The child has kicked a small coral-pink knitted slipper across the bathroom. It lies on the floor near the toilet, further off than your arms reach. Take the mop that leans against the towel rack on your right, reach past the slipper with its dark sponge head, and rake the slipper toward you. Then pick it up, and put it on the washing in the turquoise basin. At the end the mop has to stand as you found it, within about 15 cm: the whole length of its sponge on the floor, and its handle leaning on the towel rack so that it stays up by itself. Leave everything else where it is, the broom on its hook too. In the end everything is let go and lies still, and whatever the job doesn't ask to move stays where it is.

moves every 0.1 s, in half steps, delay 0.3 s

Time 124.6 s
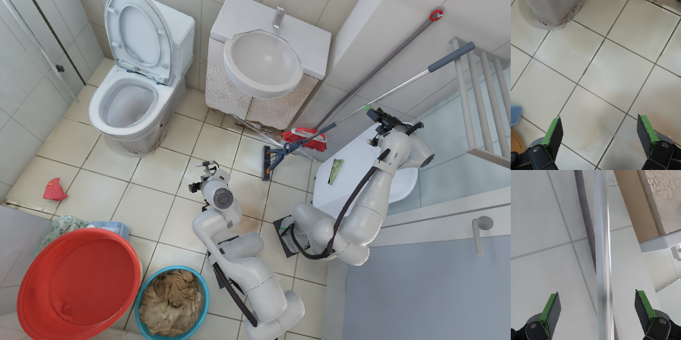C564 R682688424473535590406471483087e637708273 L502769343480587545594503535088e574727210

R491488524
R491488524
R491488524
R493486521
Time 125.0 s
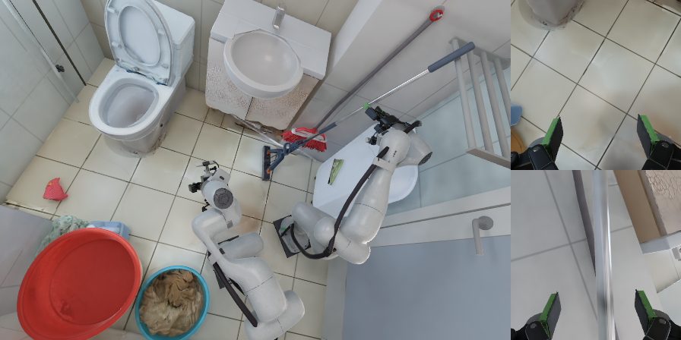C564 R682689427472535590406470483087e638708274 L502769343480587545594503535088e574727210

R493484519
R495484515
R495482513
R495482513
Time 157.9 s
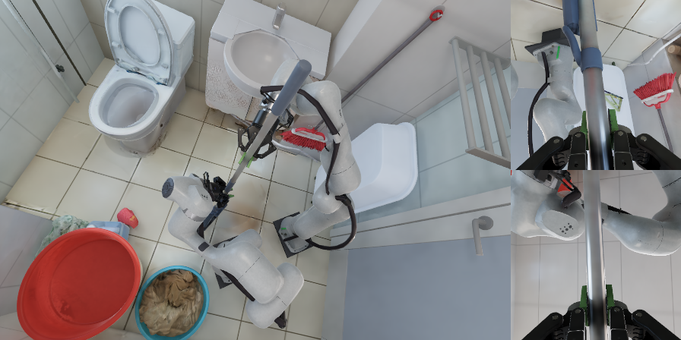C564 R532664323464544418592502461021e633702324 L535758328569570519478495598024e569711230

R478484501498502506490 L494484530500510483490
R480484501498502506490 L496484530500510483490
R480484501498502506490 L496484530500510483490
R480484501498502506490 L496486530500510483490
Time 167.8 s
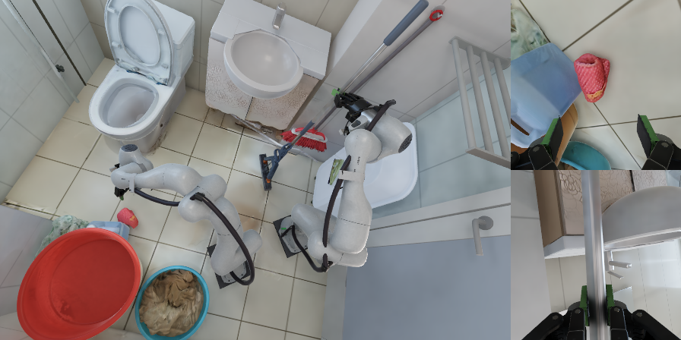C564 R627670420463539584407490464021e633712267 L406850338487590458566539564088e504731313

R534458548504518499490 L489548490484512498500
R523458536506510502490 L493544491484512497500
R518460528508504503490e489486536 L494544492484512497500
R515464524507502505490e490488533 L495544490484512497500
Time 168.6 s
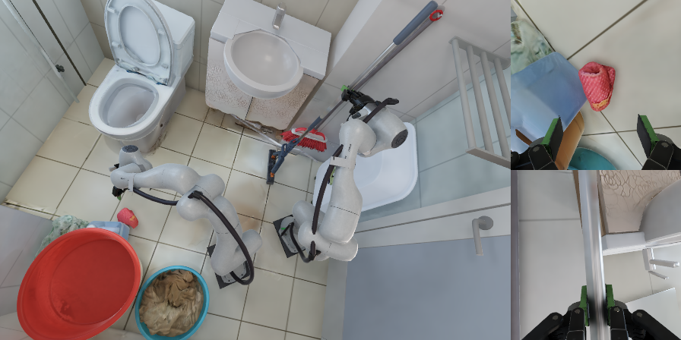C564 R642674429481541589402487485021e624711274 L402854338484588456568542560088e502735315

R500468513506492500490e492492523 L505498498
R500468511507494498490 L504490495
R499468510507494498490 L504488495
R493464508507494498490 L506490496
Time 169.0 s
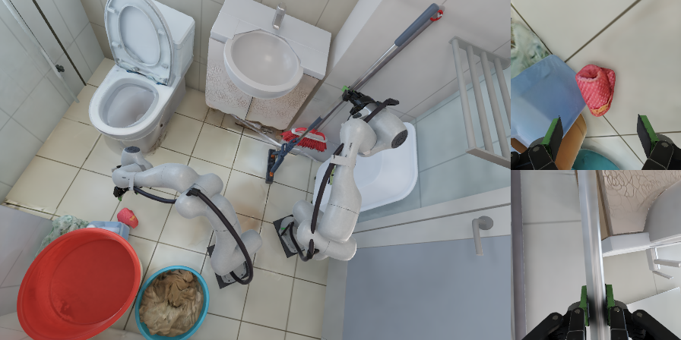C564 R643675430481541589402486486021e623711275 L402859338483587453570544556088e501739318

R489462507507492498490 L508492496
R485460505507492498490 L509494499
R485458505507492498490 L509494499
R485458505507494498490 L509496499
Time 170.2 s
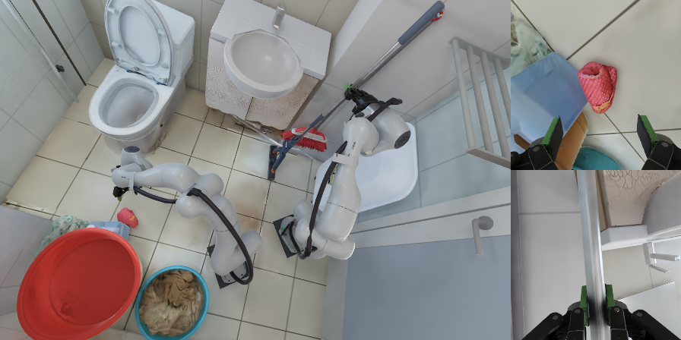C564 R643671430479538590402487483021e622711277 L402858337484587453570544556088e501738317

hold
R499500496
R498498495
R498500495
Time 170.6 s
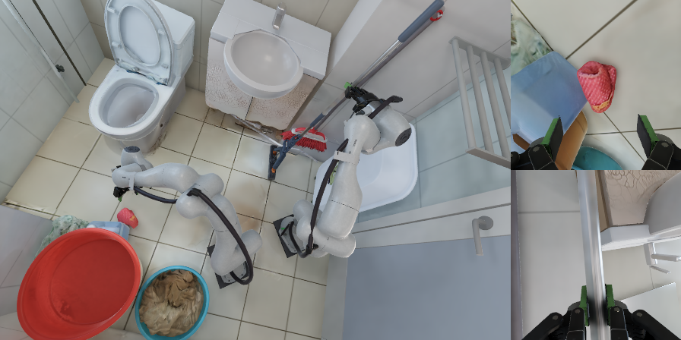C564 R644671432479538590402487483021e622710278 L402858337484587453570544556088e502738317

R499502496
R499502496
R499502496
R499502496
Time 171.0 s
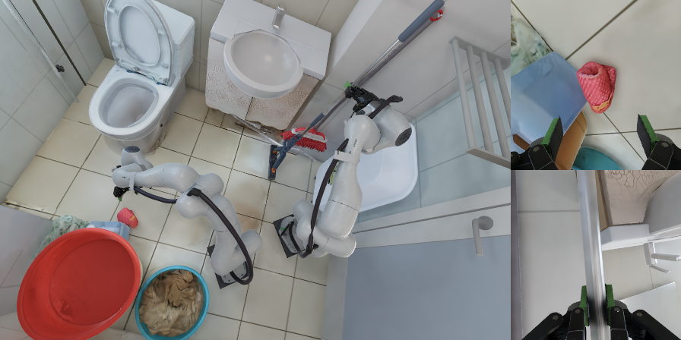C564 R644671432479538590402487483021e622710278 L402858337484587453570544556088e501738317

R499502496
R504510495501498504490 L497512490503500499500
R510516495502496507490 L496522482504502495500
R519528494502492511490 L492534469507504492500
R527540495503490516490 L490542462510506489500
R534556493501490515490 L489552458513506488500
R536568494502492513490 L489558454513506488500
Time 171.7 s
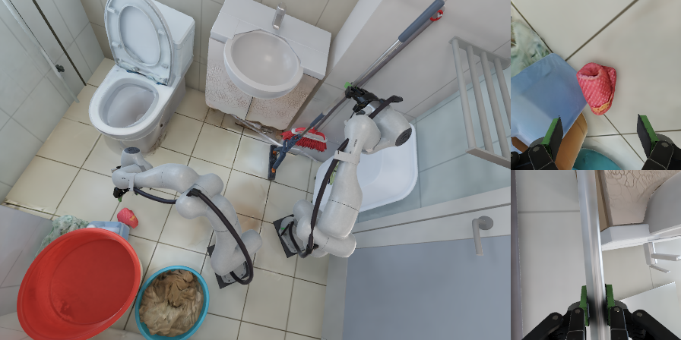C564 R644671432478538590403486482021e623710278 L402859336484587454571543556088e501738317

R545562493502494513490 L490564456513506488500
R556550492502496513490 L491568461510506489500
R563544491501496515490 L490570469507504492500
R563546495499496515490 L488574474505502493500
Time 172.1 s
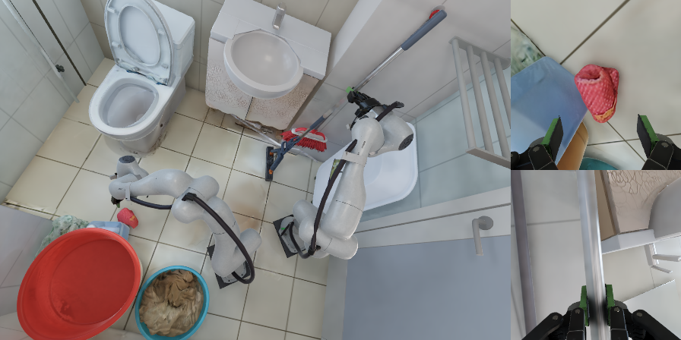C564 R650678432474536590404481479021e625710277 L400866329487590459575536556088e497738313

R560546498497494514490 L488574481
R556544503496494511490 L486574485
R549544507496492511490 L486570486
R543542509496492511490 L483564488
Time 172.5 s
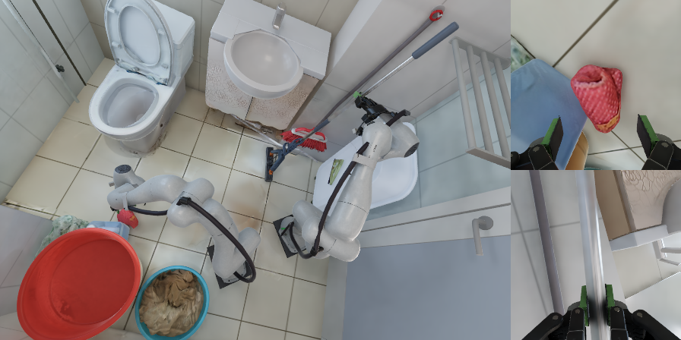C564 R662680430473532591405476480021e627709276 L400873323490592463577531555088e493740310

R526538511497492508490 L483548494
R519536511497492508490 L480544495
R515534512495492507490 L479542499
R509532512495492507490 L478536501
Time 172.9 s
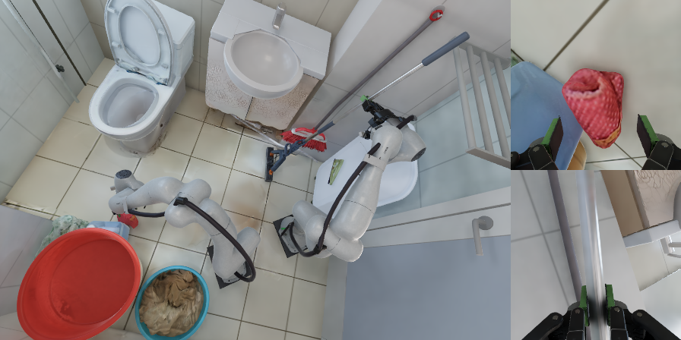C564 R671682429472531591406471481021e630708276 L400881320491593464578530555088e490744310

R509532512496492505490 L478538501
R507532511496490505490 L478538501
R506530513496490505490 L479538499
R506530513496490505490 L479538499
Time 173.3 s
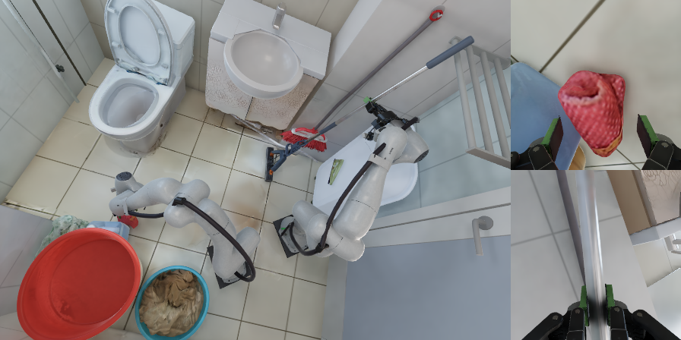C564 R676684429472530591407469481021e631708277 L400884318491593464578530555088e489746310

R506530513496492505490 L479538499
R499528515496492505490 L478532501
R497528514496490505490 L480530503
R495526513496490505490 L480528503
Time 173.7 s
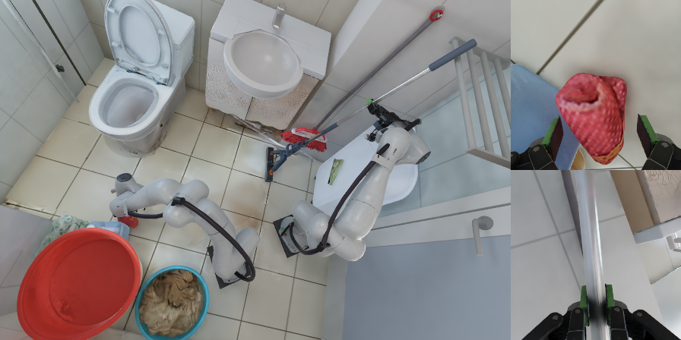C564 R679684428471529591407468481021e632707278 L400887317491593464578530555088e489747310

R493526514496490505490 L482526504
R490524516497492503490 L482524504
R486524516495492502490 L482524504
R486524516495492502490 L482522504
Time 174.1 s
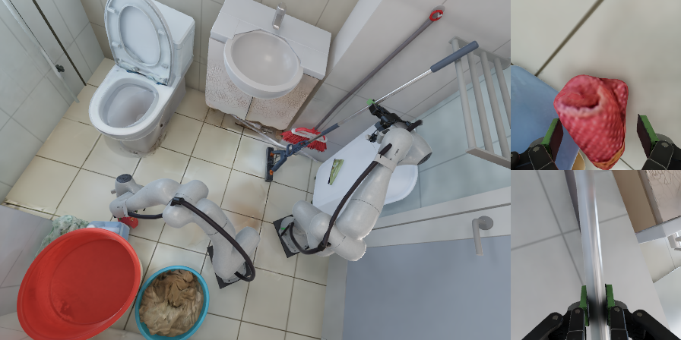C564 R681685428471529591407467481021e633707278 L399888317491593464578530555088e488748310

R486524516495492502490 L482522504
R488524515495492502490 L483520505
R489524513495492502490 L487516506
R490526509495494502490 L494510506
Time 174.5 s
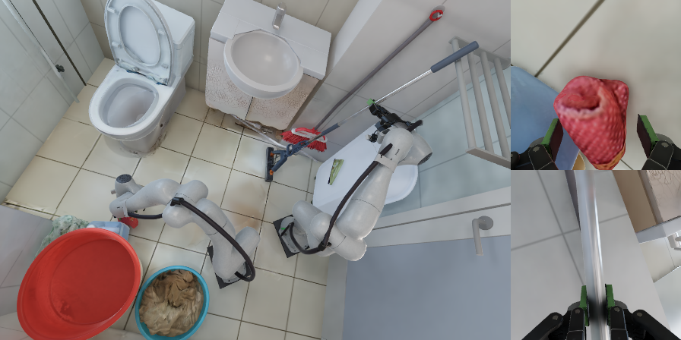C564 R681685428470529591408467480021e634707278 L399889317491593464578530556088e488749311

R489526507495496502490 L498504506
R489526502495498502490 L501496503
R487526500495498502490 L503490499
R487526500495498502490 L503488497
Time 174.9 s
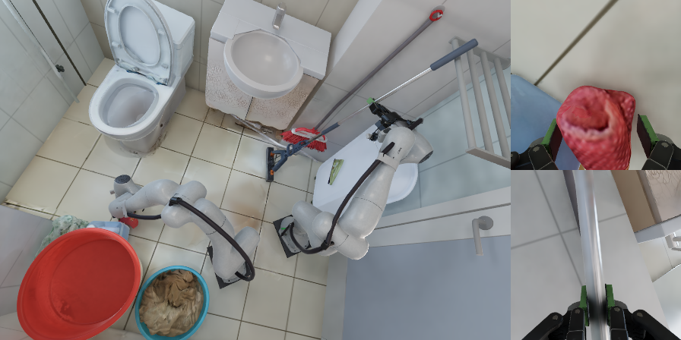C564 R681685430468528591408467478021e635706279 L397892317490593464578529555088e486753311

R487526500495498502490 L505488498
R487526500495498502490 L505488498
R487526500495498502490 L505490498
R487526500495498502490 L505490498
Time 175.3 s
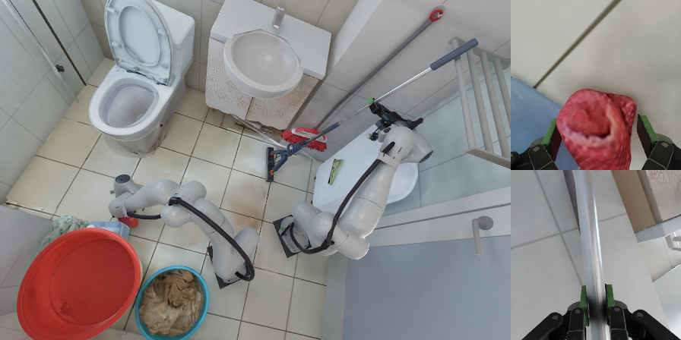C564 R681685430468528590408467478021e636706279 L397892318491593464578529555088e486754311

R487526500495498502490 L505490498
R487526500495498502490 L505492498
R487526500495498502490 L505494498
R487526500 L506498496
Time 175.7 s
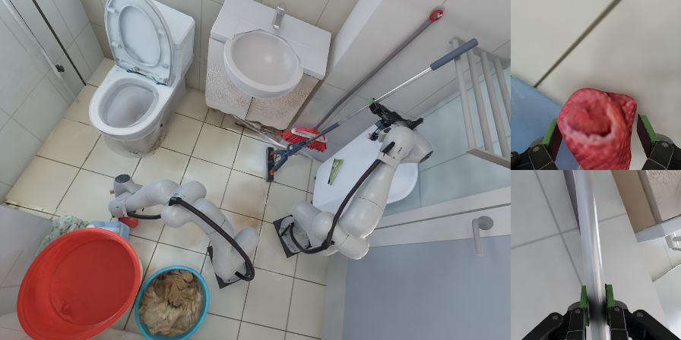C564 R681685430468528590408467478021e636706279 L397892318491593464578529555088e486753311

R487526500495498502490 L506500496
R487526500 L506500496
R487526500 L505500498
R487526500
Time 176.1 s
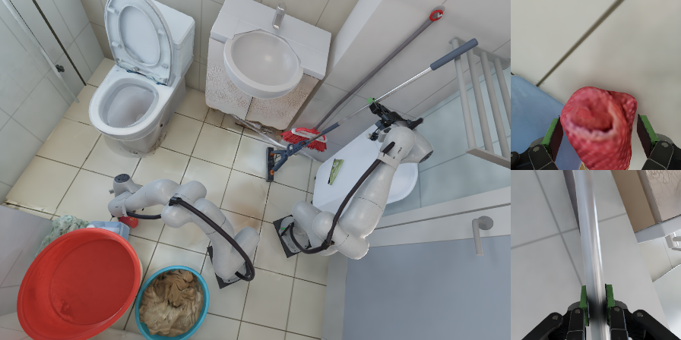C564 R681685430468528590408467478021e636706279 L397891318491593464578529556088e486753311

R487526500
R487526500
R487526500 L496500501
R487526500 L496500501
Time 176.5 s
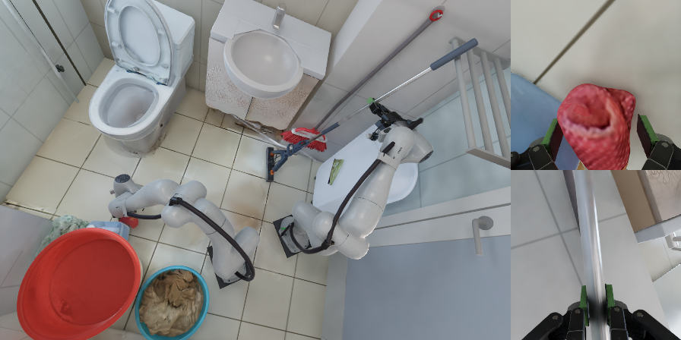C564 R681685430468528590408467478021e636706279 L398891317492593463578529556088e486752311

R487526500 L496502499
R487526500 L496502499
R487526500 L496502501
R487526500
R487526500
R487526500
R487526500
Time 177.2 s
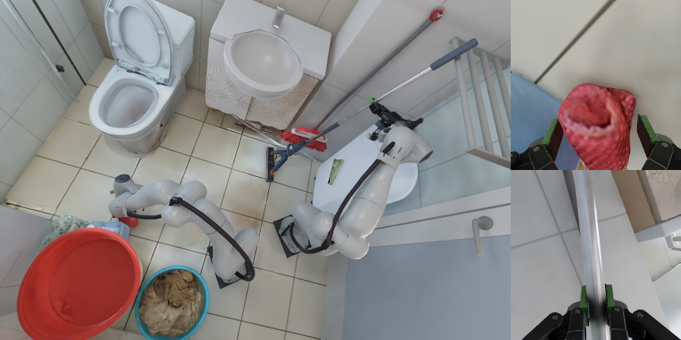C564 R681685430468528590408467478021e636706279 L397891318491593464578529556088e487752311

R487526500495498502540 L498502499499500502460
R487526500495498502540 L498502499499500502460
R487526500495498502540 L500502500500500500460
R496520499496500501540 L503504499500500500460
R505504493501504498540 L503506499500500500460
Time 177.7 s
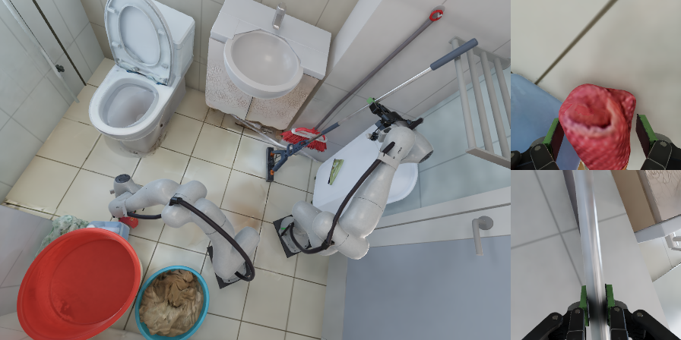C564 R680685430467529590409466478025e636706279 L397891318491593464578530556079e487752311

R508494490501504496535 L503506499500500500460
R508492490501504496523 L503504499500500500460
R508492490501504496512 L503504499
R508492490501504496500 L503504499
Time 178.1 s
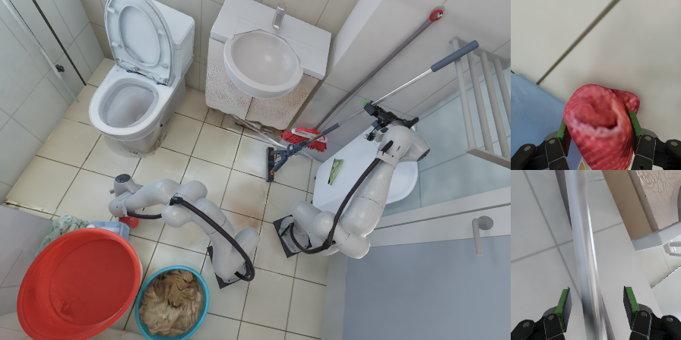C564 R678689432465530588410464476070e636706280 L397890318490593464578530555067e487752311

R507494492 L503504499
R505498493 L503504499
R503502499 L503504499
R502506501 L503504499
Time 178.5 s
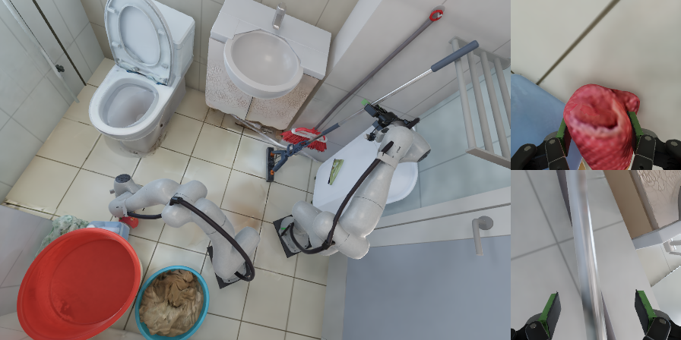C564 R679688431466530589409465477087e636706279 L397890318490593464578530555067e487752311

R499508502 L503504499
R499508502 L503504499
R501508503 L503504499
R502506501 L503504499
R502504501 L503504499
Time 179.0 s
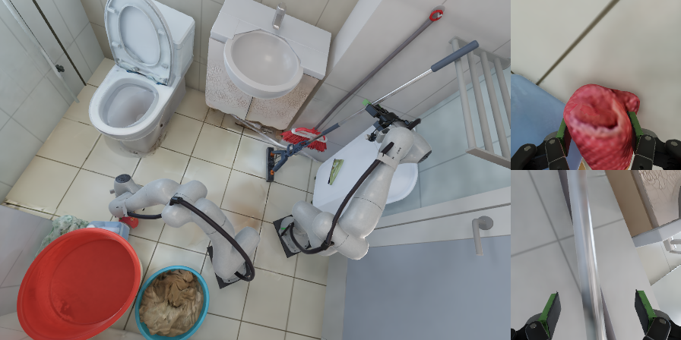C564 R679687430466530589409465477087e635706279 L397891318490593464578530555067e487752311

L503504499
L501504498
L501504498
L503504499
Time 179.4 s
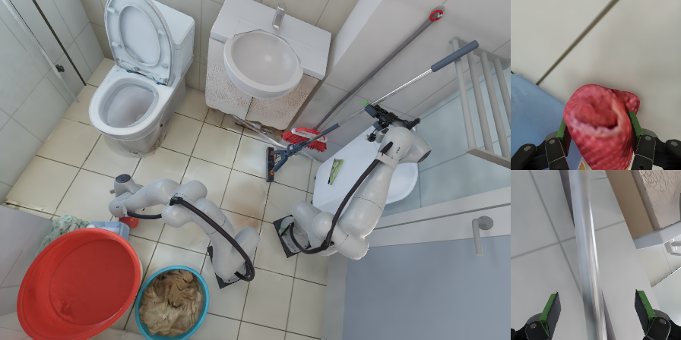C564 R679688430467530589409466478087e635706279 L397891318490593464578530555067e487752311

L503504499
L503504499
L501504498
L501504498
L501504498
L501504498
R506494483 L511488510
R512488466 L520474522
R519480447 L531452539
R520474431 L543430553
R515476435 L541426553
R510478442 L546408544503502499490
R505484449 L550398533505504498490
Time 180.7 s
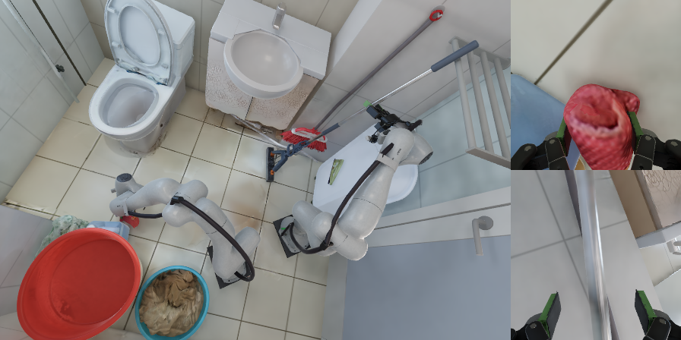C564 R682687427468531590408467479087e634707278 L399890320490593464578530554067e488750312

R506486453 L555388524505506498490
R504490465 L544404514505504498490
R503490467 L550404507508508496490
R502490471 L556406503510512495490
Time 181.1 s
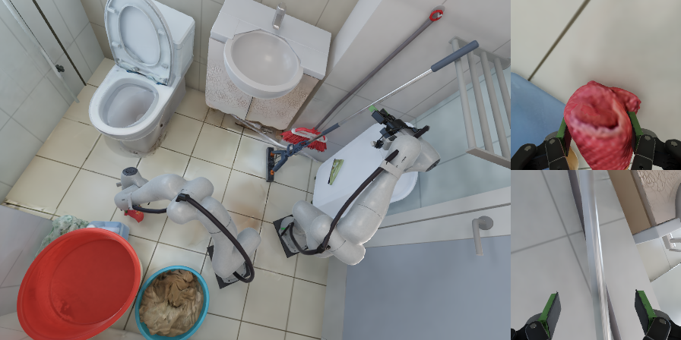C564 R684684420469530590408467479087e633708275 L405883327489593465580529553067e493744313

R503490469 L563402501510518495490
R501490473 L550414503510516497490
R501490475 L555412494512518496490
R499490478 L558410487514522496490
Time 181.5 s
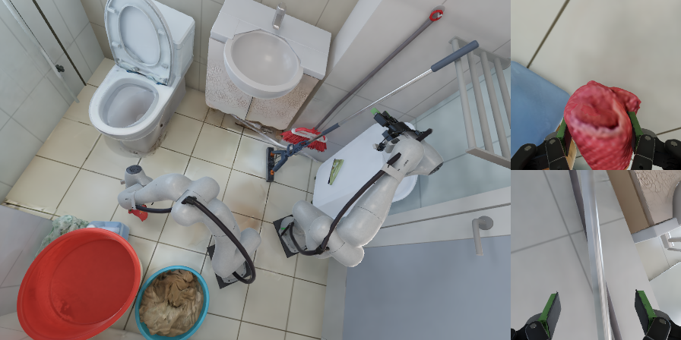C564 R686684417469530590408466479087e633709274 L413873328490594468582526551066e499734310

R499490478 L563408478515526495490
R499490480 L549420481512520496490
R498490482 L551420471512522496490
R496490486 L549422464514524496490
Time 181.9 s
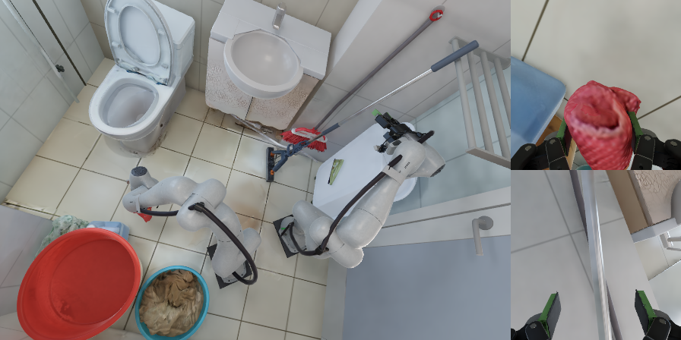C564 R686683415469530590408466479087e632709273 L421866326490596472587522545066e505724304

R496492488 L553424453515528495490
R497492490 L541432462514522496490
R498494493 L541432455511524498490
R499496497 L541434451511526498490
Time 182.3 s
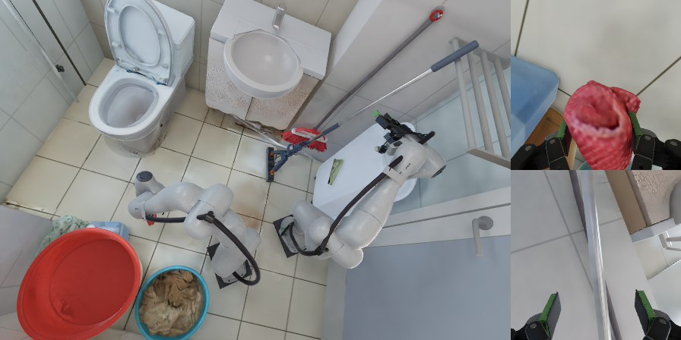C564 R686683413468531590408466479087e632709273 L430859322491597477592517536066e511715296

L546434442512528496490
L533440454511522498490
L533438448513522498490
L535438444513524498490
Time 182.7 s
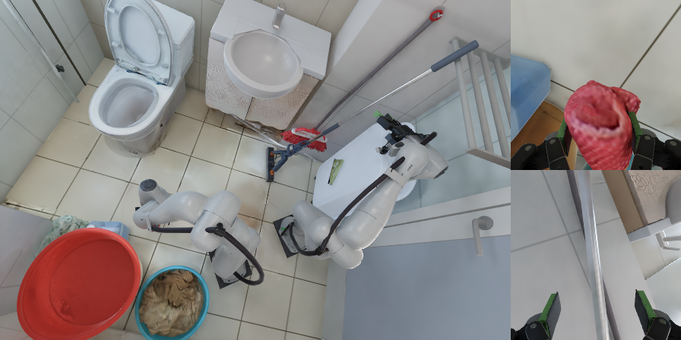C564 R686682412467530589409466478087e632710272 L438854314492598482596513526066e517709287

L540438436513528498490
L529444449511522500490
L530442447513522500490
L533440444513524500490
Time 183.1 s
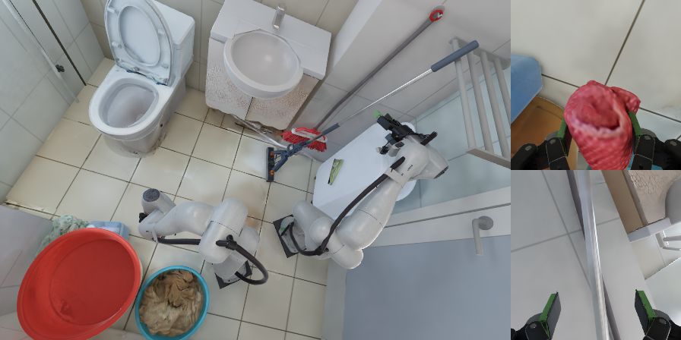C564 R686682412467530589409466478087e632710272 L445851305494599486599508514066e524704279

L536440434513528498490
L525444447513522500490
L527442442513522500490
L528440438511522500490
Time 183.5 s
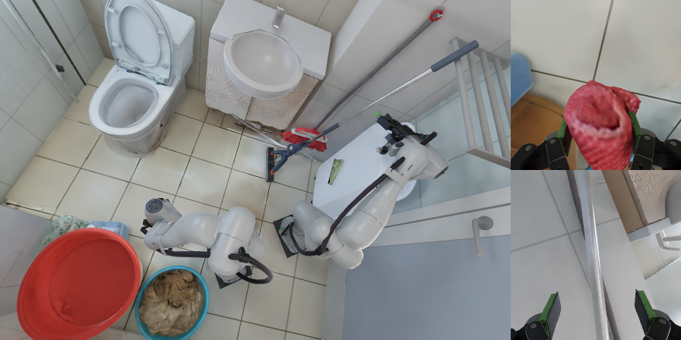C564 R686682412467530589409466478087e632710272 L452848296496599490600504503066e531701271

L534440427509526499490
L525444441508520501490
L525442437508520501490
L524442432508520501490
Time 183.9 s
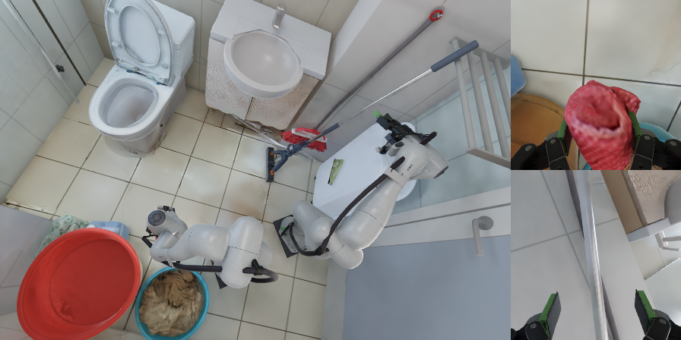C564 R686682412467531589409466478087e633710272 L458845287498600494600502491066e540700262

L528442421508522501490
L519448435508518501490
L516448431509516503490
L514450424507518505490
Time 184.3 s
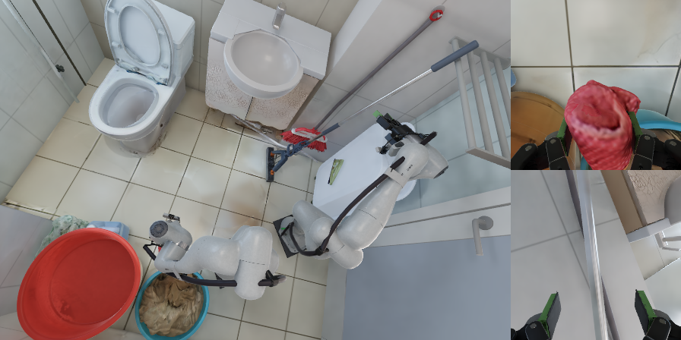C564 R686682412467531589409466478087e633710272 L464842278500600495598500481066e549700254

L516450412507520505490
L510454429507514505490
L507454426506512506490
L507456420504512506490
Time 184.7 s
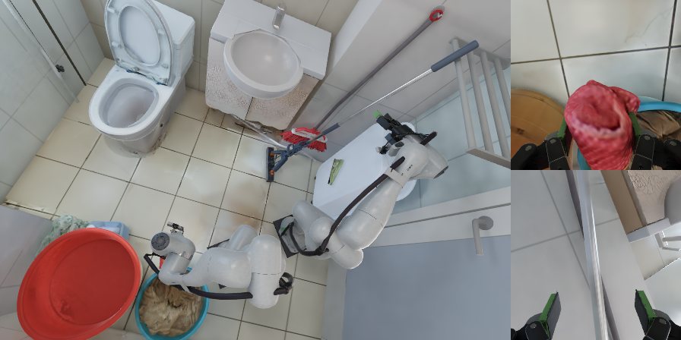C564 R686682412467531589409466478087e633710272 L469840267501600497596498471066e559702248

L509456408504512506490e591538465
L504458423504508506490e579534469
L503460420504506508490
L502460416504506508490
